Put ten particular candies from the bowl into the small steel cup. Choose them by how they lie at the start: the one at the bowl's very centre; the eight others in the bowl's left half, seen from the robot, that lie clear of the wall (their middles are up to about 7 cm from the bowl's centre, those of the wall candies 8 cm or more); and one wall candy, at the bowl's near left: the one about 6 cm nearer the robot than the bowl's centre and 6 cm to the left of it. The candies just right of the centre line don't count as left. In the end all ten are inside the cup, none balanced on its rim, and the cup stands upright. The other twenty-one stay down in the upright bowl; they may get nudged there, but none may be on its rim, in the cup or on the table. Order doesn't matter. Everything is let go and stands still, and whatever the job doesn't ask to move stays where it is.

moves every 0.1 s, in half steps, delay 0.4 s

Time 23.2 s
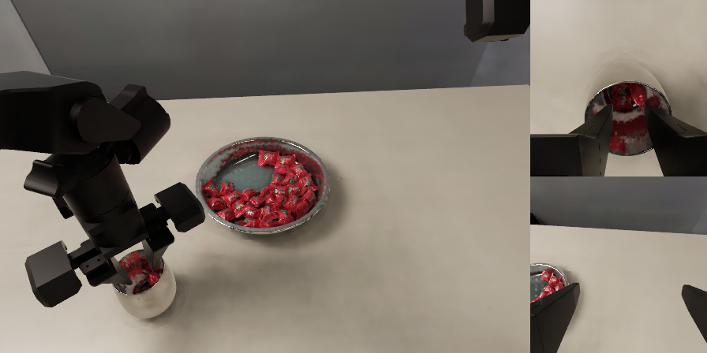C544 R564542350491563577599501511086 L455602311500600500579500561027

L498480499
L502482505500500500507
L507480510500500500507
L507484508
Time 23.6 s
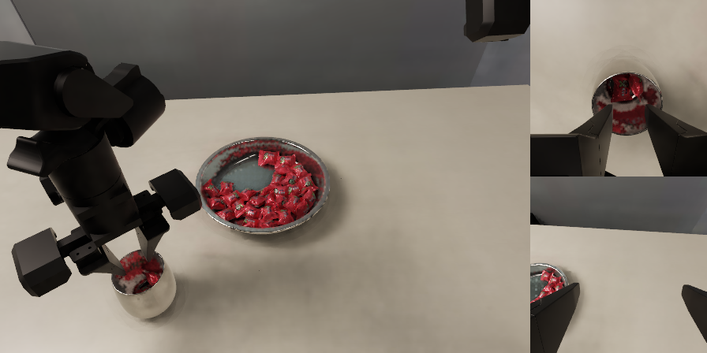C544 R564542350491563577599501511086 L455596311500600499579500561027

L504496502
hold
hold
hold
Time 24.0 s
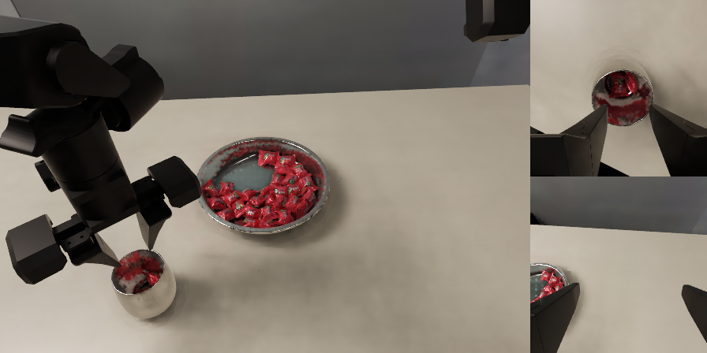C544 R564542350491563577599501511086 L456592312500600500579500561035

L502500505
L509498519
L519496540503498499500
L531494558
L541496574503496497500
L550500584503496497500
